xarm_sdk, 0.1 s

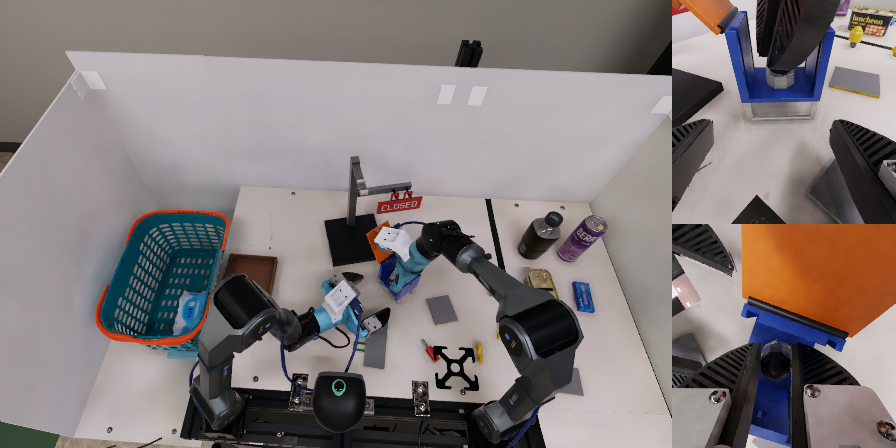R 323 -93 77, 12 24 -96, 87 -49 -1, 23. L 277 -31 40, 57 -75 -34, -80 -60 0, 96. Camera -142 44 952, 57 2 -82, 6 -100 1
right.set_servo_cartesian([323.5, -93.3, 76.8, -179.4, -15.4, 60.5])
right.set_gripper_position(205)
left.set_servo_cartesian([277.0, -31.2, 40.2, -179.9, -70.3, -52.9])
left.set_gripper_position(846)

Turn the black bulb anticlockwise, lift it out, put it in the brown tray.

right.set_servo_cartesian([327.5, -92.9, 96.8, -180.0, -15.8, 60.7])
right.set_gripper_position(0)
left.set_gripper_position(850)
